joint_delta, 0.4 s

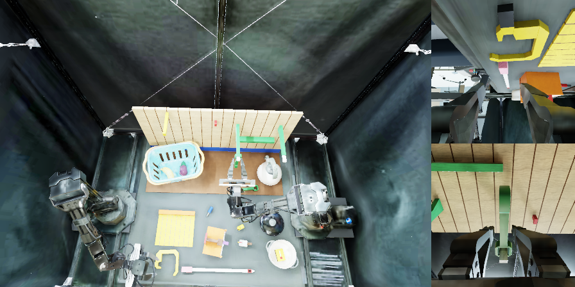R joints 3 20 24 -94 100 -46, 187 -96 244, 98 0 18, 0 100 -1, 25. L joints -70 -7 51 -111 -47 64, -230 230 91, -7 -74 -66, 100 -9 0, 44. Camera -216 12 1228, 44 -1 -90, 2 -100 2

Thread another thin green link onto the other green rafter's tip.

R516502499510511503501 L500500500500500500501
